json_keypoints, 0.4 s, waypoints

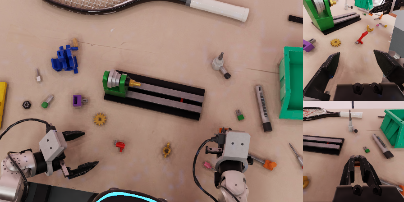R 295 -156 50, 86 13 -50, 14 -99 -1, 11. L 185 161 44, 52 -76 -40, -75 -63 22, 82. Camera 81 -19 936, 27 6 -96, 22 -98 0
{"right": {"points": [191.8, -171.2, 110.1, 292.6, -140.8, 50.6, 296.9, -171.3, 50.3]}, "left": {"points": [122.5, 251.4, 91.4, 146.6, 128.6, 55.0, 222.6, 192.5, 32.2]}}

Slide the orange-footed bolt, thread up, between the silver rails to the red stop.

{"right": {"points": [236.4, -134.3, 107.4, 341.0, -121.5, 49.1, 341.4, -141.5, 48.8]}, "left": {"points": [122.6, 251.4, 91.5, 146.6, 128.6, 55.0, 222.6, 192.4, 32.3]}}
